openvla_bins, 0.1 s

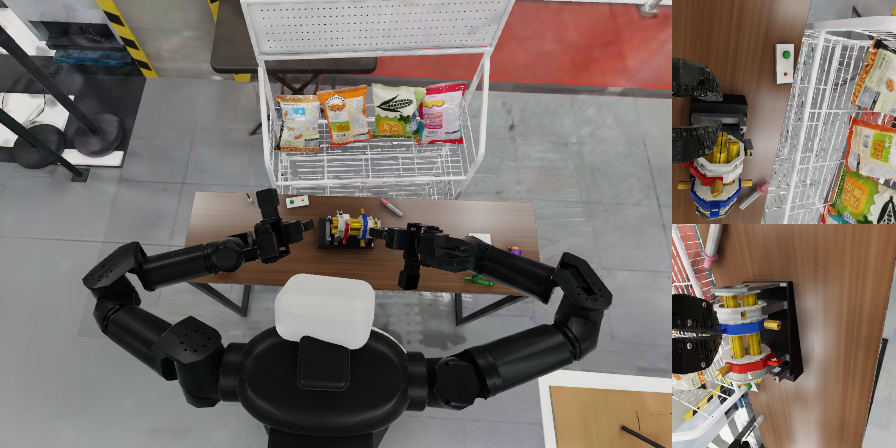R 109 19 1225, -50 -15 86, -86 -2 -50, 0. L -92 -3 1219, 30 -17 94, 94 -14 -32, 20. Camera 1327, -1 -35 -94

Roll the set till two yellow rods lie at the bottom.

128 128 128 128 128 128 0 128 128 128 128 128 128 52
